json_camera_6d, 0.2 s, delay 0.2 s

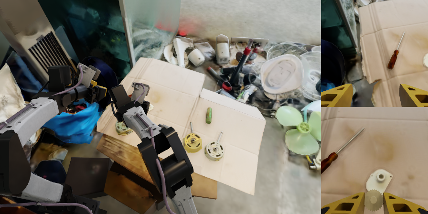R -78 -15 859, 26 -21 94, 94 28 -19, 17. L -256 -84 805, 45 -26 86, 83 47 -29, 47. Camera 811, 0 -53 -85
{"right": {"position": [-0.078, -0.015, 0.859], "rotation": [0.229, -0.935, -0.269, 0.939, 0.285, -0.191], "gripper": 0.017}, "left": {"position": [-0.256, -0.084, 0.805], "rotation": [0.327, -0.841, -0.430, 0.833, 0.472, -0.288], "gripper": 0.047}}

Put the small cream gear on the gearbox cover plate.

{"right": {"position": [-0.088, 0.011, 0.855], "rotation": [0.293, -0.911, -0.291, 0.902, 0.364, -0.231], "gripper": 0.013}, "left": {"position": [-0.256, -0.084, 0.805], "rotation": [0.327, -0.842, -0.430, 0.834, 0.471, -0.288], "gripper": 0.047}}
